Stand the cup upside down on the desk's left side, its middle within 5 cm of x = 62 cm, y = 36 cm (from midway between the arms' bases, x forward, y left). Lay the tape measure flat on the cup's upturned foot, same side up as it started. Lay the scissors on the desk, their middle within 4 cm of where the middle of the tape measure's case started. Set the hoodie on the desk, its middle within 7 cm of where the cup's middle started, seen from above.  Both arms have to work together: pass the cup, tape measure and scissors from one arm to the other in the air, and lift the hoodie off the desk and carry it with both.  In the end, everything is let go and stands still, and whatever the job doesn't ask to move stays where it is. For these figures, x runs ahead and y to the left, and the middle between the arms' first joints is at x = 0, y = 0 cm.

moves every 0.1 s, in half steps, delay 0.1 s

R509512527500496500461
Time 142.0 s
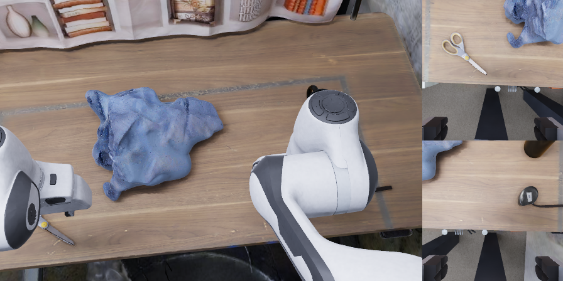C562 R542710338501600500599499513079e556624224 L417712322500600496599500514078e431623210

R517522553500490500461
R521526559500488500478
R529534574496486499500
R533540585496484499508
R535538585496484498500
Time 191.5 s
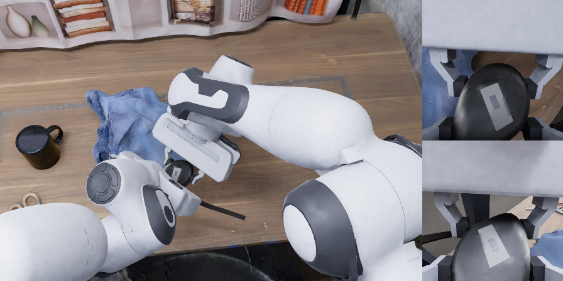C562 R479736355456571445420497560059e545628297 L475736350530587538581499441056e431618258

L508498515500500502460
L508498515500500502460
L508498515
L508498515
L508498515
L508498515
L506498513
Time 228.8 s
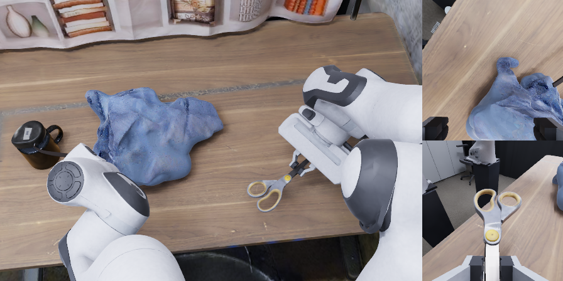C562 R551755365446569452433499574014e568635306 L445739350510592538428481567076e474631241

R590534505494482503490 L470550498506490499500
R584536507494482503490 L474550499506490499500
R582544506494482503490 L476550501506490499500
R580552506494482503490 L477548505506490499500
R574554503494482503490 L481544510506490499500
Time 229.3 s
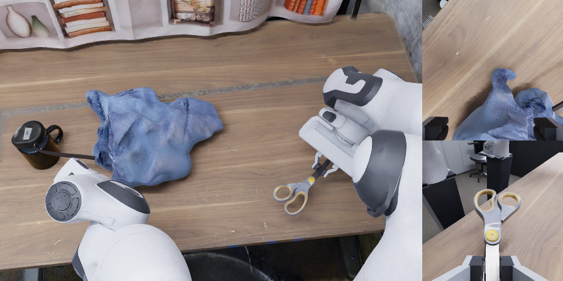C562 R567762367450569448427499569014e573641311 L439747349507590543422478559076e475632249

R562560502492484501490 L480542514506490501500
R546560500492486501490 L482540516508490501500
R534556500492488501490 L484536514508492503500
R526548499494490501490 L486534514506494503500
R522534499494492501490 L490528513
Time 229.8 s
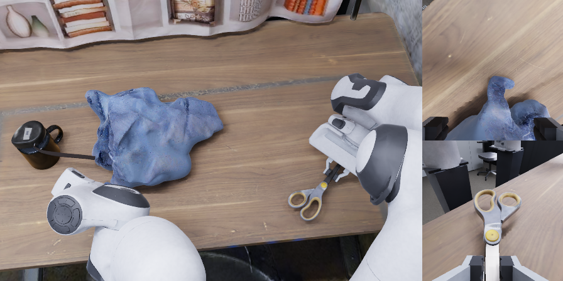C562 R576772368453568444423499564014e578649317 L436754349504588547417477550076e478636254

R518528498496494499490 L492530515504498502500
R516522498496494499490 L494530515
R515520496496494499490 L496532516504500501500e526534530
R513520496496496499490 L496534516504500501500
R513522494496496498490 L496534516504498499500
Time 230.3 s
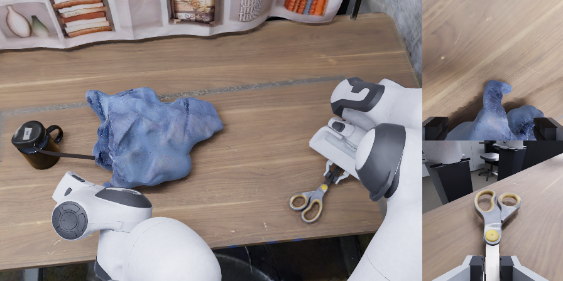C562 R577776369453568443422499563014e579653319 L435757349500587549415474546076e483640256

R513522494496496498490 L496532516
R513520494 L496528516502500498500
R513516496 L498524514
R513512496 L500518514
R513510496 L500516512
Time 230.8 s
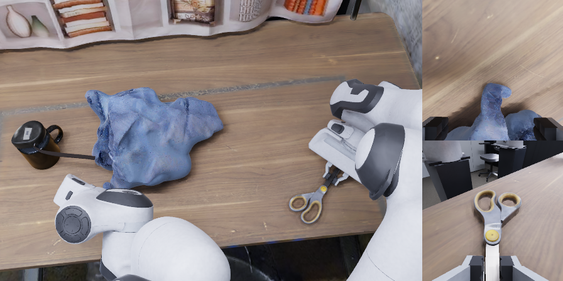C562 R577779368453567443422499563014e580655320 L434760350499586551413473542076e486644258

R513508496 L501514510
R513508496 L501516510
R511508495 L501516510
R509508495 L501516510
R507506495 L503516510
